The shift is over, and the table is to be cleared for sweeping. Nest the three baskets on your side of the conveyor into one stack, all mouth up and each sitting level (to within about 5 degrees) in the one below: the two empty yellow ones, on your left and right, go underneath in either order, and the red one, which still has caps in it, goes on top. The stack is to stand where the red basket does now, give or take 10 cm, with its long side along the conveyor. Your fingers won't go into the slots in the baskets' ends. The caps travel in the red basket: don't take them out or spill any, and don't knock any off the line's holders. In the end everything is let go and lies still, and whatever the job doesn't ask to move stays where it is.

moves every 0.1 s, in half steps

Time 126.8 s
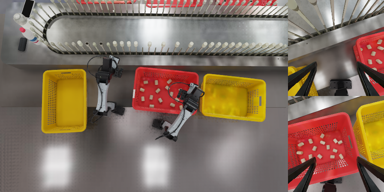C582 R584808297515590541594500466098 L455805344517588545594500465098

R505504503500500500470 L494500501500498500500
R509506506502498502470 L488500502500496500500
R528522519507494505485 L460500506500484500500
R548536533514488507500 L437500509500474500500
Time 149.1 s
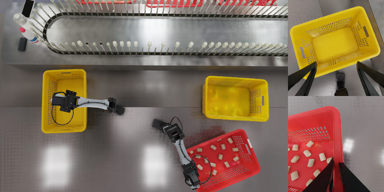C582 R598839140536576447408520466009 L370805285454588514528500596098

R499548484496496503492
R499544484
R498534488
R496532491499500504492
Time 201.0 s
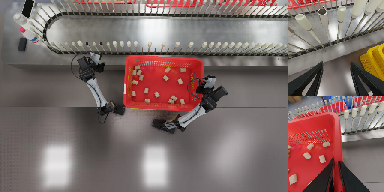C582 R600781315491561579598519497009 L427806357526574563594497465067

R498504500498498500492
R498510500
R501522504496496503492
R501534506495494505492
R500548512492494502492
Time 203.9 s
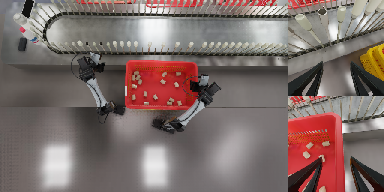C582 R599805318487572568598519498068 L427806357526574563594497465067

R521456453511504496500
R521436445520504496500
R518426439530504496500
R514426440536502497500
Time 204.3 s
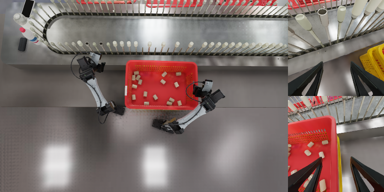C582 R603797309492566575598518495068 L427806357526574563594497465067

R507436443536502499500
R502452449535500501500
R501466457531498502500
R503470463531498502500
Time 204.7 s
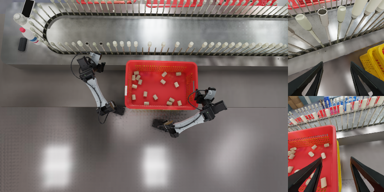C582 R604790300494554584598518495068 L427806357526574563594497465067

R502478479522498500500
R500480480520498500500
R502482479520500498500
R505484474518502498500
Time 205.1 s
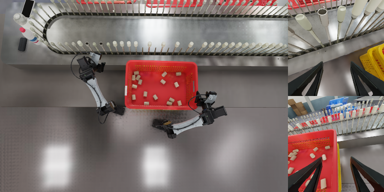C582 R604787296495543590598517497068 L427806357526574563594497465067

R502486481514500499500
R503488485514500499500
R503492485513500502500
R505492483513502502500
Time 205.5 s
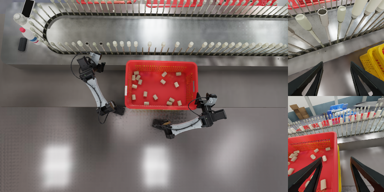C582 R604785293496538593599517497068 L427806357526574563594497465067

R505492485512502500500
R503492485510502500500
R503494487510502500500
R506496491506500501500
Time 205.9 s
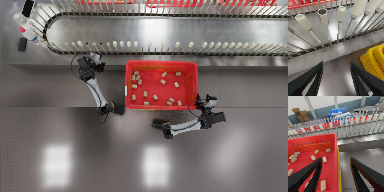C582 R604784291497533594599516497068 L427806357526574563594497465067

R507498493
R507500494
R509500496
R510500498
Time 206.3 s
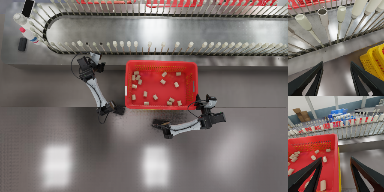C582 R603783291497532595599515498068 L427806357526574563594497465067

R510500498
R510502498
R508502498
R506502499
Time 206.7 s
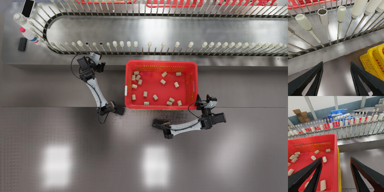C582 R604784291497532595599516498068 L427806357526574563594497465067

R504500501
hold
R502496500
hold
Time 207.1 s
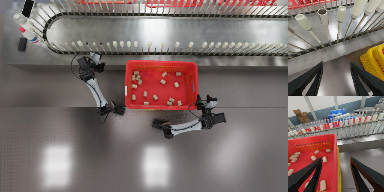C582 R604784291497532595599516498068 L427806357526574563594497465067

hold
hold
hold
hold
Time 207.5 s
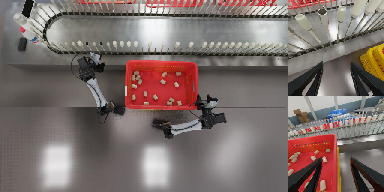C582 R604783291497532595599516498068 L427806357526574563594497465067

hold
hold
hold
hold
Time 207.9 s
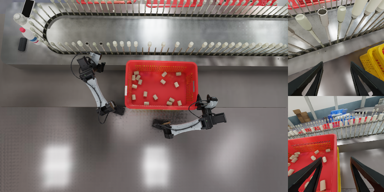C582 R604783291497532595599516498068 L427806357526574563594497465067

hold
hold
hold
hold
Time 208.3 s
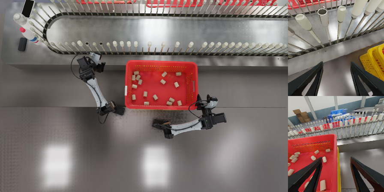C582 R604783291497532595599516498068 L427806357526574563594497465067

done
